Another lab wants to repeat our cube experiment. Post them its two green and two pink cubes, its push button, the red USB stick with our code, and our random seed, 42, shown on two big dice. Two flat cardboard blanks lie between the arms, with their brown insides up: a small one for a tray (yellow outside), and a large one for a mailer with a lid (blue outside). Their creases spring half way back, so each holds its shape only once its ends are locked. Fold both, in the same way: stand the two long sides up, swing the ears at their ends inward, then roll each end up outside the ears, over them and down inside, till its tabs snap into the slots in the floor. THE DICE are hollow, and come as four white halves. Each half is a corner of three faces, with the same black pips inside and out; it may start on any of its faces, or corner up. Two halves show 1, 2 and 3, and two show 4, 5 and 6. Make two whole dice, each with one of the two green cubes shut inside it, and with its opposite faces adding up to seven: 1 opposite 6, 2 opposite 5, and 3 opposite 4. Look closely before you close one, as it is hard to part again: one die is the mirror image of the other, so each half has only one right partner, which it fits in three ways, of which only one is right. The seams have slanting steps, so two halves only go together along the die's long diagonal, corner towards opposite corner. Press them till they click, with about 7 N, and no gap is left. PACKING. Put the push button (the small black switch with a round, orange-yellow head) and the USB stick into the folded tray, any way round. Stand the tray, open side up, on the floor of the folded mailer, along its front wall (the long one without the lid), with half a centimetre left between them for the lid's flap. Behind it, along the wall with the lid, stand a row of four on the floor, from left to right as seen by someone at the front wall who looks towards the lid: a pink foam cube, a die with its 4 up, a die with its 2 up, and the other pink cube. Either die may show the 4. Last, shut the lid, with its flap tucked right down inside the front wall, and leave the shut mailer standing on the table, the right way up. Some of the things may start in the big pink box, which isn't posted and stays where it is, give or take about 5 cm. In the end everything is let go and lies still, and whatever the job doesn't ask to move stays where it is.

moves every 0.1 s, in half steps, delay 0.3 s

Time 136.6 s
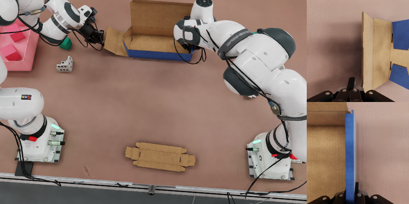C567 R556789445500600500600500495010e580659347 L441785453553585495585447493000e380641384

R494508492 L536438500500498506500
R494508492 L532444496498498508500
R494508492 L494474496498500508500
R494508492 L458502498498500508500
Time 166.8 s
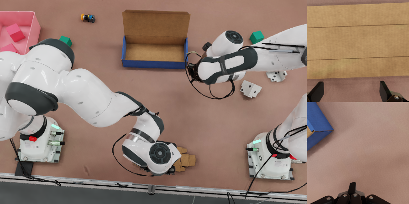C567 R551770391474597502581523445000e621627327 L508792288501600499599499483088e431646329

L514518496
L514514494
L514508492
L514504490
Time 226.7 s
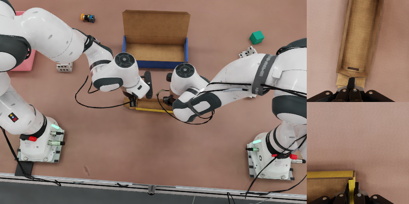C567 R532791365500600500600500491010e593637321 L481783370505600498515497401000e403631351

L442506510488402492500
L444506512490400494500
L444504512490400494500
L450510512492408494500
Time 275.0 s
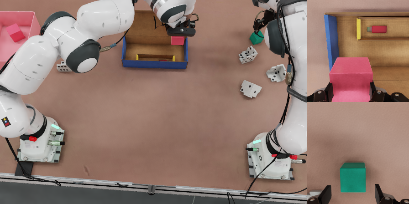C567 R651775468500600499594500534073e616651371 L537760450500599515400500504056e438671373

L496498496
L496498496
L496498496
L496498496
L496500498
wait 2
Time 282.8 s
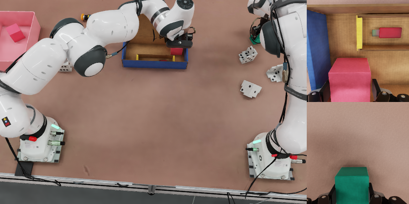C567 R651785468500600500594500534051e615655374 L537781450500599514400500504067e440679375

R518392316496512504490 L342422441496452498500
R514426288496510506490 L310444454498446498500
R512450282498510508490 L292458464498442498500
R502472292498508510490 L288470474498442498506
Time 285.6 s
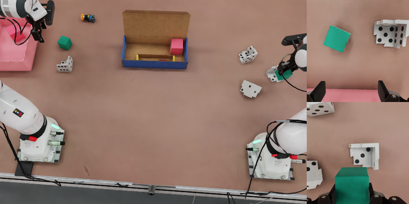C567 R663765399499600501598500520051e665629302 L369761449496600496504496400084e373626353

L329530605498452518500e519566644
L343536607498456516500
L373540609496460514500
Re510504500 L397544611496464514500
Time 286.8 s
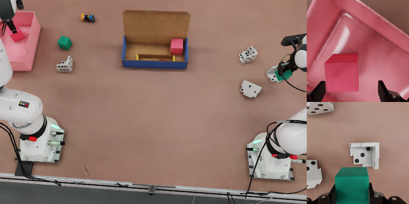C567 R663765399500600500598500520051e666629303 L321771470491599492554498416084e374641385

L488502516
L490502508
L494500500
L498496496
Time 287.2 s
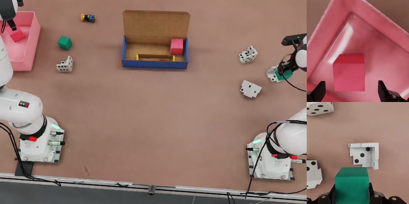C567 R663765399500600500598500520051e667630302 L320770473490599492556499417084e375643386

L500494496
L502494496
L504494496
L506496496
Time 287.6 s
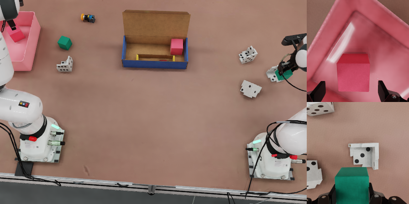C567 R663765399500600500598500520051e667630302 L318771474488599492556500417084e375644388

L506496496
L506496496
L506496496
L506496496
L504496496
L502496496
L502496494
L500498494
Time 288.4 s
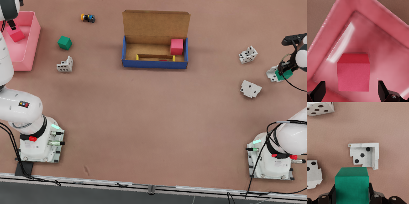C567 R663765399500600500598500520051e667630302 L318770474488599492556500417084e375644388

L500500494
L500502496
hold
hold
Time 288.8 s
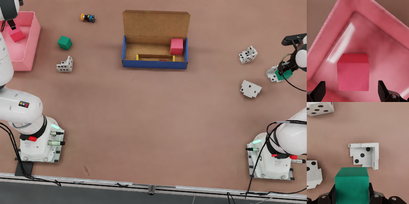C567 R663765399500600500598500520051e667630302 L319770474489599492557500417084e375644387

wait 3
Re472488510
Re444478520
Re416470529
R506506500e398466541
R512514500e390468553
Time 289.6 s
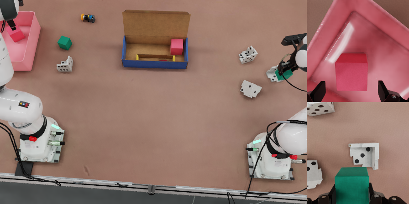C567 R663764399500600500598500520051e665629302 L319770474489599491557499418084e375643387

R512518500e392474557
R508514502
R504506504
R498494506
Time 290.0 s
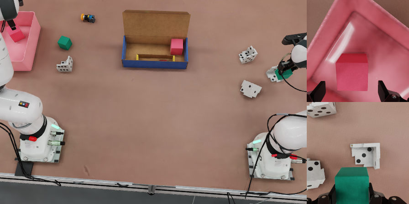C567 R663764398499600501598501519051e654626304 L319770474489599492556500417084e375643387

R496482508
R496480508
R496482506
R494486500
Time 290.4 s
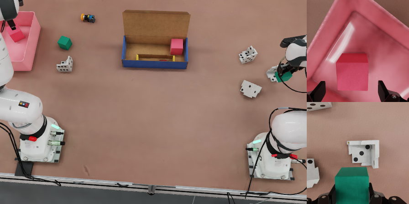C567 R664767398501600498598499520051e646624311 L319770474488599492556500417084e375643387

R494488496
R494492494
R496496492
R496500492
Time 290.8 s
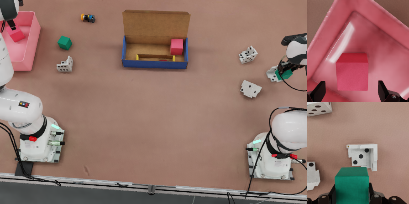C567 R664766400500600500598500520051e646624311 L319770474488599492556500417084e375643387

R496504492
R498504494
R498504496
hold
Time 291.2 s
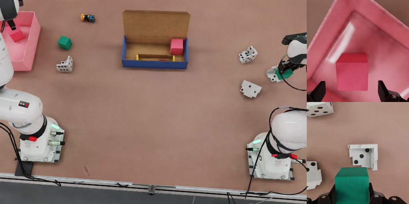C567 R664764399500600500598500520051e646624309 L319770474488599492556500417084e375643387

hold
hold
hold
R496524520 L496524498
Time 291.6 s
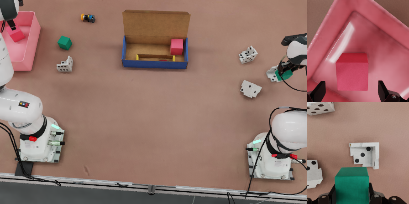C567 R663765399500600500598500520051e646624309 L319770474488599492556500417084e375643387

R490546536500498500490 L492546496500498500500
R492546536 L494546498
R496566536496496496490 L492558500
R504574536494498494490 L496560506
R508572536494498494490 L498558508
R512568536494498494490 L500546510
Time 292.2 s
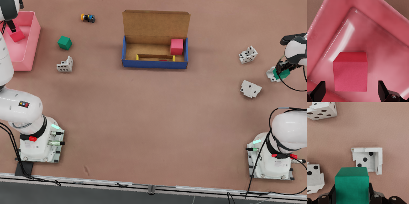C567 R661767401498600502598502520051e646624312 L318773472488599492556500417084e375644388

R514562536494498494490 L502532510
R514554534496498496490 L504520512502498494500
R514548530496498496490 L506514514504496494500
R512542526496498494490 L506512514504496494500
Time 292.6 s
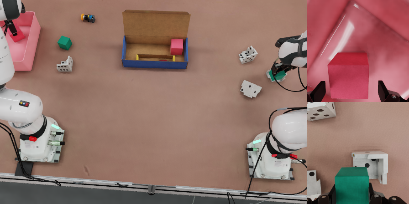C567 R660774403498600502598502521051e644624322 L316779471486599491556500417084e375646391

R512538526496500494490 L506512514502496494500
R510538528496500494490 L504512512
R508538528 L500508510
R508538528496498494490 L498506510
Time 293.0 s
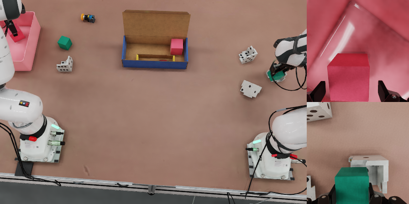C567 R661778405498600501598502521051e643625329 L316780472487599491556500417084e375647391

R508534524496498494490 L498504506
R508530522496498494490
R508526518
R506524518 L502498498
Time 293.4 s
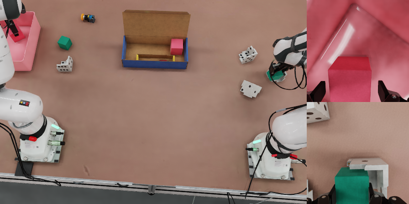C567 R661780407498600501598502520051e643626333 L317781473489599492557500418084e374648392

R506522516 L502496498
R506522516 L502496498
R506522512 L500498496
R506520508 L500498496
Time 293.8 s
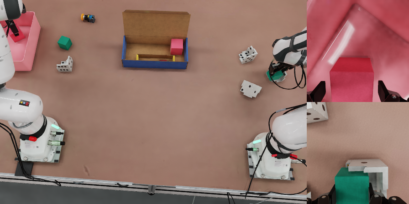C567 R661781407498600501598501520051e642626334 L317782473489599492557500418084e374649393

R506516502
R506510498
R504502496
R502496496
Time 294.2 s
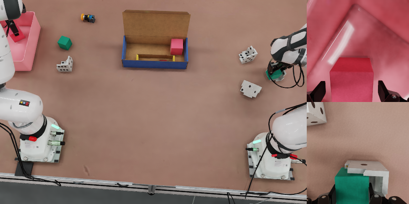C567 R661783409500600500598500521051e641628338 L317781473489599491557499418084e374649393

R500496494
R500496494
R500496494
R500496494
R498496494
R496496496
R496496496
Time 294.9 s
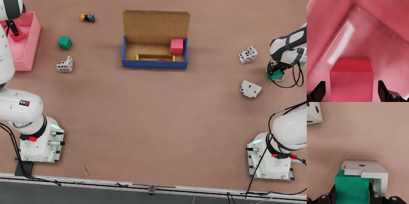C567 R662784410501600499598499521051e641628341 L317781473489599491557499418084e374649393

R496496496
R496496496
R496496496
R496496496
R496496496
R496496496
R496496496502500502514 L502496500502502500460
R498496498502500502505 L502496500502502500460
R498496500502500502505 L502498500502502500460
R500496504 L502498502502500502460
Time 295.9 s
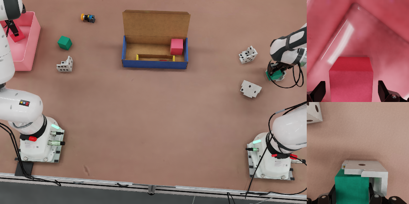C567 R662784409501600499598499521051e641628340 L317782473489599491557499418084e374648393

L500500502500500502460
L500502502500500502460
L500502502500500502460
hold
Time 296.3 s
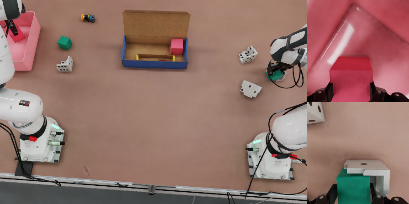C567 R662783409500600500598500521055e641628339 L317781473490599492557499418056e374648392

hold
hold
hold
hold
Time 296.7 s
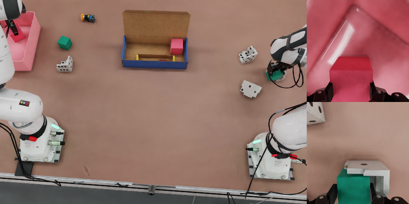C567 R662783409500600500598500521055e641628339 L317781473489599492557500418056e374648392

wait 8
R500482500 L502464496500506500490
R498462498 L504426490500510500490
R508446500500500498514 L526376468500528496490
R516432500498500500514 L552338444500544490490
R522442500500502500532 L591326423500556486490
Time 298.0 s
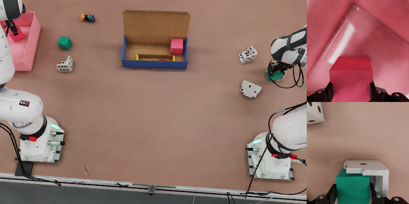C567 R662783409500600500598500521055e641628338 L317780473488599492556500417056e374647391

R526458500500504500519 L623330409500562482490
R520476498498504498518 L655354407502566482490
R514488496 L673374411502568482490
R508492496 L683398420502570484490
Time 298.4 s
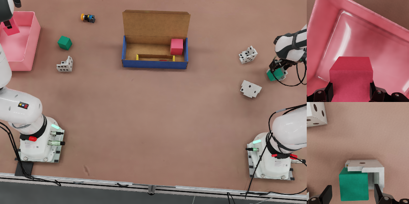C567 R663777410499600501597501522078e643626333 L321760469485599493539499408056e374637378

R506490498 L687410428502570486490
R508490498 L689422436502570490490
R508490498 L688430442502568492490
R506492498 L688440448504568494490
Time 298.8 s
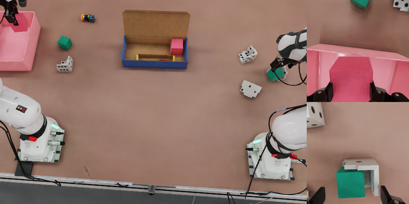C567 R665776410499600501598501521088e643626332 L345743458489599497508497400056e370626353

R502492500 L686448452504568494490
R498494500 L684456456504568496490
R496496500 L684462460502568496490
R494498498 L686470464502568498490
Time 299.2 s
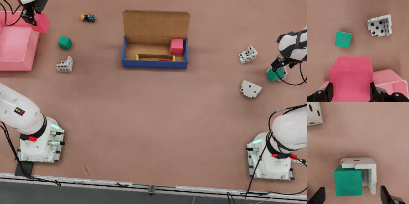C567 R666775410500600500598500522088e644626331 L375735451492600500476499403056e367624339

R496498498 L688476468502568496490
R496500498 L692486474502568496490
R496500498 L696494484502566496490
R496502498 L698508496502566496490
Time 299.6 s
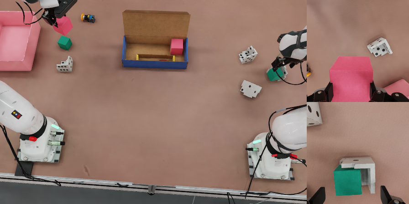C567 R666775410500600499598500521088e644626331 L403732446493600505445500417056e367624336

R496502498 L702520508500566498490
R498502496 L702536520500566500490
L704548528500564502490
L698568538500564502490
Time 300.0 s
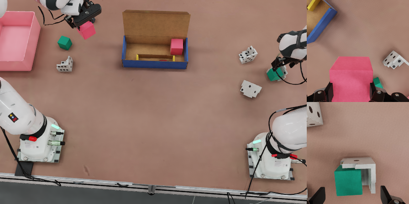C567 R666775410500600500598500521088e644626331 L431732441496599510420502440056e372624339

L692582546500564502490
L660592555500560502490
L632596559500554502490
L599592561498546502490
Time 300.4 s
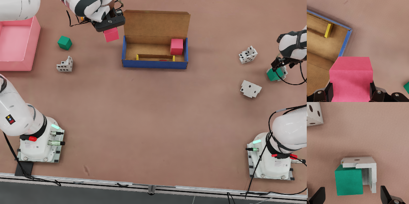C567 R666775409500600499598500521088e644626331 L458739441498599513405502468056e387626349

L578586559498540500490e571558583
L554554546496526498490e543542562
L536526534496516496490
L522502526498508496490
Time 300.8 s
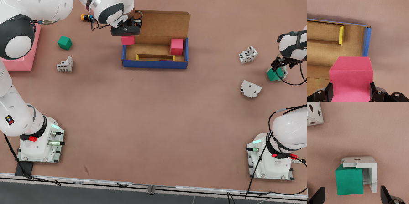C567 R665775409500600499598500521088e644626331 L475754447498599516400499495056e402633360

L516488520498506496490
L516486514498506498490
L514490512498506498490
L510494508
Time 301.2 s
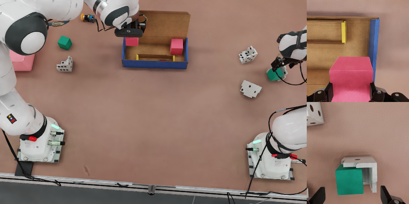C567 R665775409500600499598500521088e644626330 L479761451499599515400499502056e407637365

L504500504
L502504502
L504506500
L504504498
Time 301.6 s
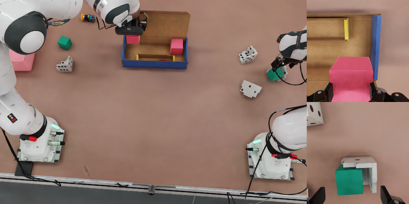C567 R665775409500600500598500521088e644626330 L480759452501599515400500504056e407637366

L504502498
hold
hold
hold
